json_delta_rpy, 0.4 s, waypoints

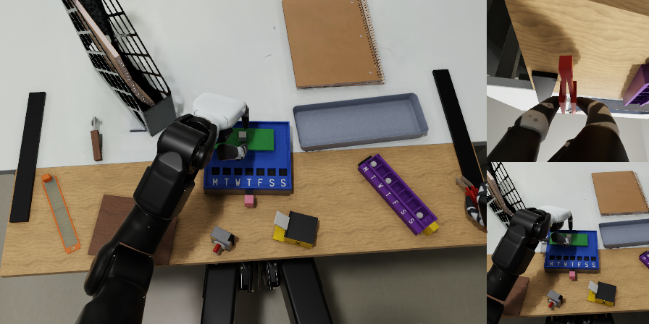R 441 -407 40, 74 17 -65, -27 96 -5, 15, tips 6 56 209, 13 87 202, -3 54 137, -25 64 135, -47 75 135. L 544 47 109, 2 -52 -85, 99 -8 7, 33, tips 7 48 189, 16 133 185, 25 88 133, 47 95 126, 69 106 120. Camera 119 51 891, 42 0 -91, -1 -100 0

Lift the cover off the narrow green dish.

{"right": {"position": {"x": 0.0, "y": 0.0, "z": -18.0}, "rotation": {"roll": 0.4, "pitch": 0.6, "yaw": -0.5}, "grip": 0.12, "thumb": {"thumb_x": 0.1, "thumb_y": -0.6, "thumb_z": 0.1}, "index": {"index_x": 0.0, "index_y": 0.1, "index_z": 0.0}}, "left": {"position": {"x": 20.0, "y": 7.9, "z": -8.0}, "rotation": {"roll": 1.6, "pitch": 1.6, "yaw": 3.0}, "grip": 0.41, "thumb": {"thumb_x": 0.0, "thumb_y": 0.3, "thumb_z": 0.1}, "index": {"index_x": 0.1, "index_y": -0.9, "index_z": -0.1}}}
